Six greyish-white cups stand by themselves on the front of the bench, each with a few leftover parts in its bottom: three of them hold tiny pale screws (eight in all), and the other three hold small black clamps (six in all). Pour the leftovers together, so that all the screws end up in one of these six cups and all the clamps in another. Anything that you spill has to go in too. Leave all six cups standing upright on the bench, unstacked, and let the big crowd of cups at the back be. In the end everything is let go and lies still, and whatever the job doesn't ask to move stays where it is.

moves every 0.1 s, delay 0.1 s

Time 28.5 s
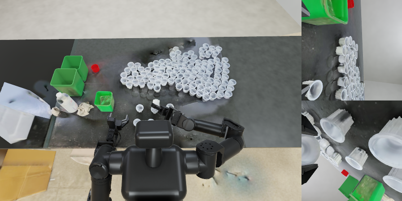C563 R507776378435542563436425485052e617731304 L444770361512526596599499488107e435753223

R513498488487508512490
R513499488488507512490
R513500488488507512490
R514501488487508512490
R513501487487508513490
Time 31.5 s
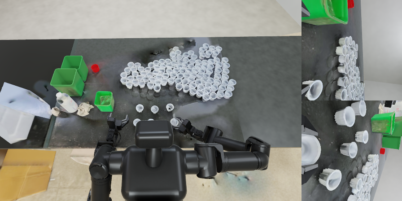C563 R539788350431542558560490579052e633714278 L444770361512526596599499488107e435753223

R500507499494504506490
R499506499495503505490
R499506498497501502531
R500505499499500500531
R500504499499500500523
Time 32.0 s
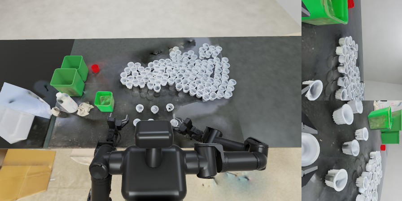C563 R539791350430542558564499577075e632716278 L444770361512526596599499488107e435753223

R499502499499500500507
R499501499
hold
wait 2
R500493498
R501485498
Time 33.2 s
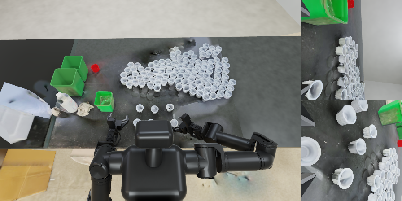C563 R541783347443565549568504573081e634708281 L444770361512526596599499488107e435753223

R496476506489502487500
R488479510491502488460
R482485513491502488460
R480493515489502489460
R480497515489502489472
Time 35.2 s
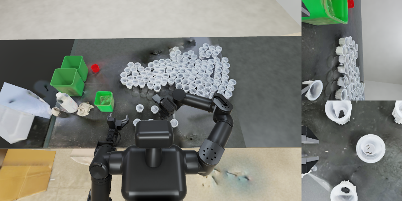C563 R524782354500600500578500562025e597712333 L444770361512526596599499488107e435753223

hold
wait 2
R501511501
R502522501
R501525498
R500521498e498505500
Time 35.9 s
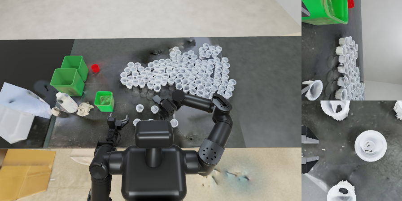C563 R525788354500600500579500562025e596713333 L444770361512526596599499488107e435753223

R500517499e498501501
R502509501
R501507501
R500509500
R500509499
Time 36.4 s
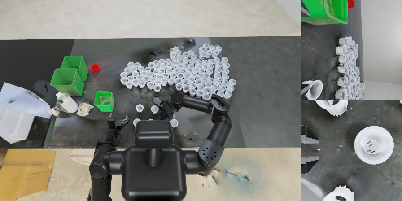C563 R525794354500600500578500562025e596715333 L444770361512526596599499488107e435753223

R500508499
R500507500
R500507500
R500507499
R500506499
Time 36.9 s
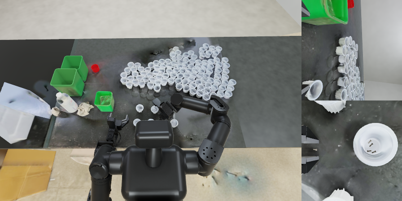C563 R525797354500600500579500562025e595717333 L444770361512526596599499488107e435753223

R500504499
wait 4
R500501500
R500502500
R500503500
R500503500
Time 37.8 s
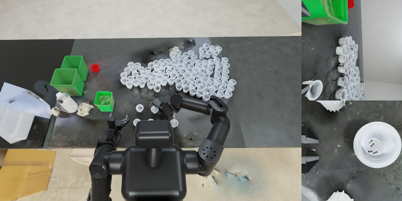C563 R525799354500600500578500562025e595718333 L444770361512526596599499488107e435753223

R500503500
R500502500
R500502500
R500503500
R500503500
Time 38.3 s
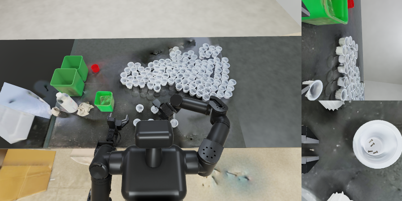C563 R525800354500600500579500562025e594718333 L444770361512526596599499488107e435753223

R500503499
R500500500
hold
R500499500
R501498500
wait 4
R500499500500500500475
R500499500500500500475
R500499500500500500486
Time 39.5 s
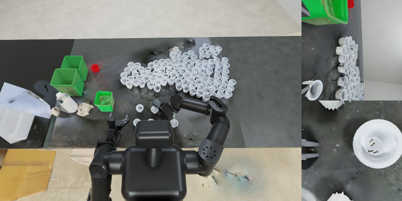C563 R525800354500600500579500562004e594718333 L444770361512526596599499488107e435753223

hold
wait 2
R500495500
R500490500
R500478501
R500467501
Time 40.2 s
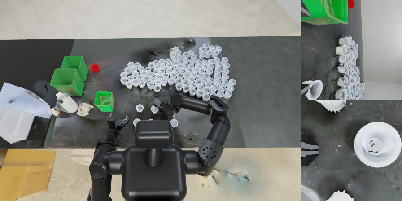C563 R525795353500600499579501562004e595715333 L444770361512526596599499488107e435753223

R499460502
R499458503
R499474504
R500491504e501490502
hold
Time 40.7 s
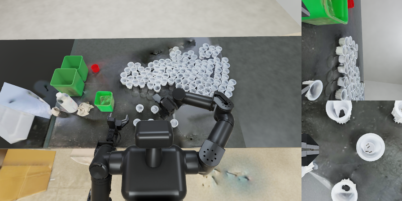C563 R524781353500600499579501562004e597708334 L444770361512526596599499488107e435753223

hold
hold
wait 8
R492500509
R485500518
R479500525
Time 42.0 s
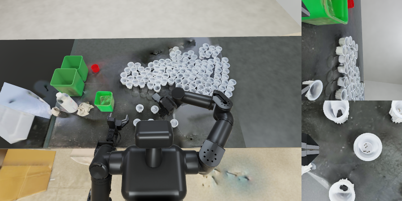C563 R522781357500600499579501562003e593707336 L444770361512526596599499488107e435753223

R477499528
R485499518e479492510
R485499519e478492509
R483500525
R486499518
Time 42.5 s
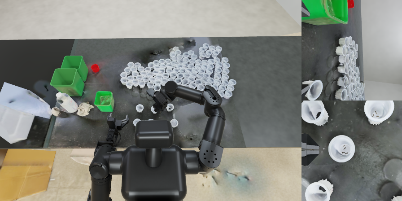C563 R512781368500600499579501562003e581705341 L444770361512526596599499488107e435753223

R488501514
R488504515
R487504514
R490503511
R494505505
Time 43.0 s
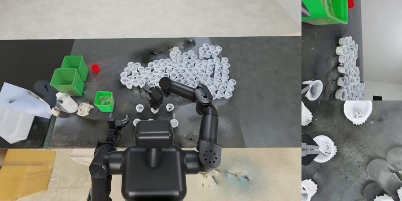C563 R507783375500600500579500562003e571705343 L444770361512526596599499488107e435753223

R497508501
R499508500
R499507500
R498506500
R498506499
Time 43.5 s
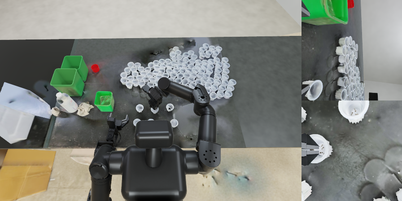C563 R507786375500600500579500562003e569707343 L444770361512526596599499488107e435753223

R498505500
R499505500
R499502500
hold
hold
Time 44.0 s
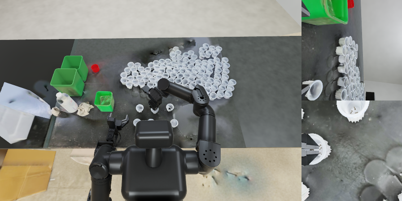C563 R506788376500600500579500562003e569708343 L444770361512526596599499488107e435753223

hold
R499500500500500500514
R499500499500500500508
R499500499500500500505
hold
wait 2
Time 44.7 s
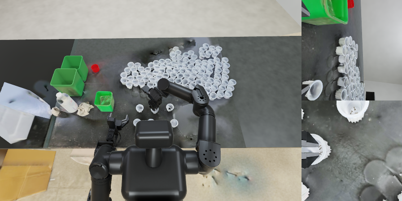C563 R506788375500600500579500562010e569707343 L444770361512526596599499488107e435753223

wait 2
R500489500
R500478500
R502469503
R503465503
R502478503
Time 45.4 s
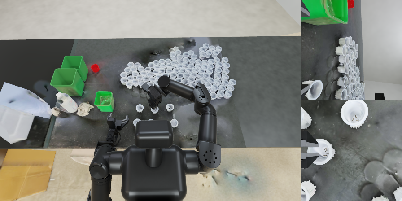C563 R506777375499600499579501562010e570704344 L444770361512526596599499488107e435753223

R502493503
R502500501
hold
R502501500
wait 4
R508501501504496506540
R515503502508492512540
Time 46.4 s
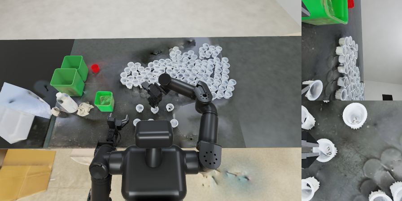C563 R507776376497600503577500564022e575703342 L444770361512526596599499488107e435753223

R518503500509492515540
R517503498509492516540
R517503498508492515530
R517503498508492515516
R517503498509491515505
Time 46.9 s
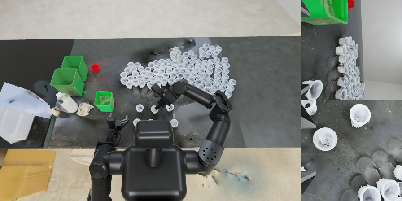C563 R517777378469594517564507576080e598711332 L444770361512526596599499488107e435753223

R519504498509492515500e543508464
R519504498509492514500e541503463
R521505497509492513500
R520507496508492513500
R521508496508492513500
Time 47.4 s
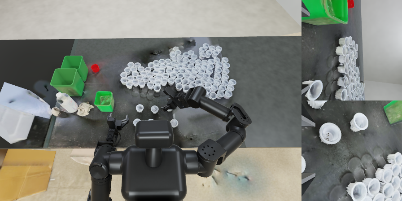C563 R526778379442577526548508587081e617715315 L444770361512526596599499488107e435753223

R521508497508492513500
R522509497508492513500
R515509497504496507500
R514510497502497506500
R511503500505494509500
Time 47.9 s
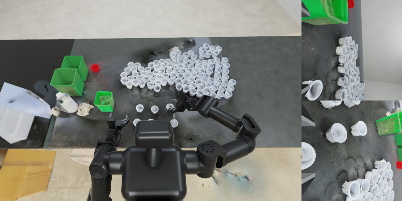C563 R532779379424559526535504594081e625716302 L444770361512526596599499488107e435753223

R517508500505496507500
R509506499502498504500
R507505499501498504500
R506502500503497505500
R508505500503498504500
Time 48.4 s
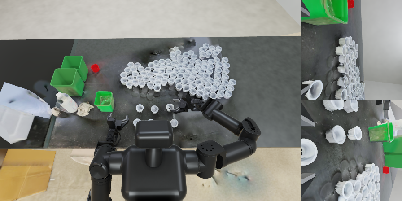C563 R538780379416549525529501596081e626718300 L444770361512526596599499488107e435753223

R506504499502498504500
R506504499502498503500
R506504500502498503500
R504504499501498503500
R502503499
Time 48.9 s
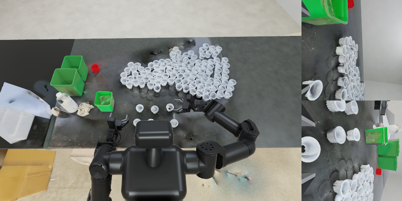C563 R540781379413543523525499597081e625720299 L444770361512526596599499488107e435753223

R501502499
hold
hold
R494508501
R488515503
R490512501
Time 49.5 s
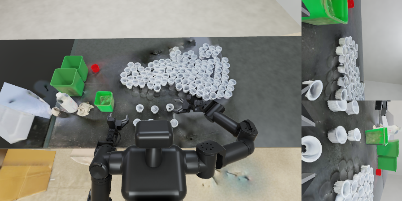C563 R538784380412542523525499597081e624722300 L444770361512526596599499488107e435753223

R492510501
R492510502
R491510501
R494508501
R496506501500500500493
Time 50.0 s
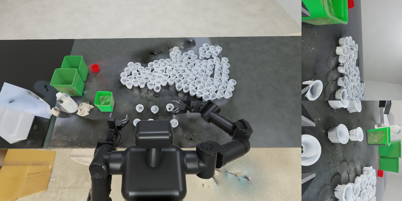C563 R535788380412542523525499597081e621725302 L444770361512526596599499488107e435753223

R496505501500500500493
R496505501500500500495
R496505501
R496505501
R497504501
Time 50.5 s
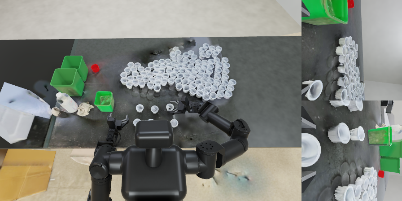C563 R533790381412542523525499597075e620727304 L444770361512526596599499488107e435753223

R498503500500500500469
R500503500500500500469
R500502500500500500479
R500502500500500500491
R500501500500500500491
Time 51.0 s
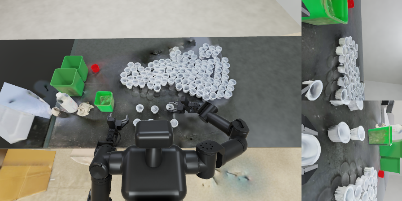C563 R532791381412542523525499597053e619727304 L444770361512526596599499488107e435753223

R500501499500500500491
hold
R500493499
R500485500
R500476501507499498490
R499470503515498496490
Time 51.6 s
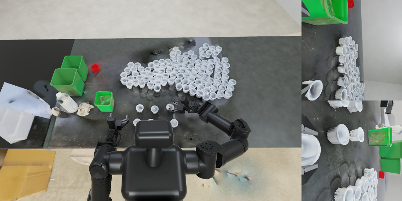C563 R532787380413543523524495597053e621725303 L444770361512526596599499488107e435753223

R495470499518497495490
R492471496518497495490
R487475492517496495490
R483479489517496495490
R480486486516497494490
